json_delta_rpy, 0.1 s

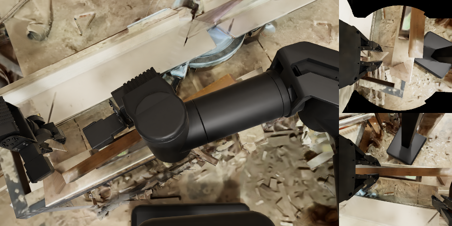R 332 100 144, 0 0 -100, 85 53 0, 28. L 298 383 80, 0 1 -100, -56 83 0, 35. Camera 157 14 846, 28 6 -96, 1 -100 -6

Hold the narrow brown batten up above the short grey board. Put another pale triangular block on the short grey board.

{"right": {"position": {"x": 1.0, "y": 0.4, "z": 2.1}, "rotation": {"roll": 0.1, "pitch": -0.2, "yaw": -0.1}, "grip": 0.08}, "left": {"grip": 0.14}}
